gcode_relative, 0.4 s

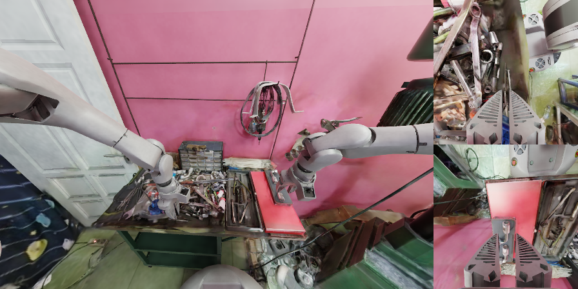R 460 -309 138, 33 -8 -94, 10 99 -5, 45. L 394 235 33, 1 0 -100, -98 19 -1, 16. Base. Camera 46 24 649, 86 1 -50, 1 -100 0

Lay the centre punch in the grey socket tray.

T1 G91 G1 X-0.2 Y0.0 Z0.3 A0.0 B0.0 C0.0 S46.1
T2 G91 G1 X-0.3 Y-0.1 Z-4.1 A0.0 B0.2 C0.1 S0.0
